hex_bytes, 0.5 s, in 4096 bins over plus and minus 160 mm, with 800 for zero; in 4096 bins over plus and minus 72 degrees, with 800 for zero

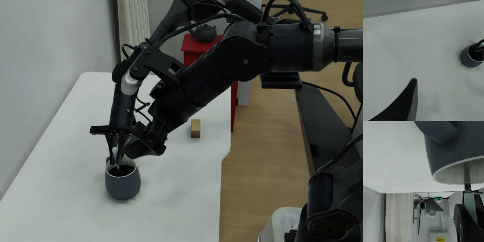R -161 630 665, -9 58 -81, 99 -1 -12, 9. L -61 379 473, -62 75 21, 30 -2 95, 99. Camera 755, 0 61 79, 100 0 0

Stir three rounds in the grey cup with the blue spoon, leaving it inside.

7FA80C7FA800800800FFF800800800800800800000
